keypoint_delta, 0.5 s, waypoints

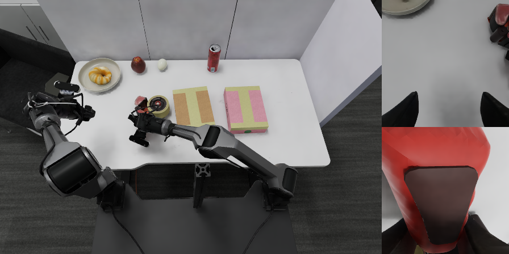R -201 912 481, -21 87 44, -89 -35 28, 31. L -386 728 435, 10 88 46, 98 0 -22, 59. Camera 934, 1 89 46, 100 -1 0

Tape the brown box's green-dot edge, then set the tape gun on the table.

R498506502515508493478492504 L500500500504500499495500501
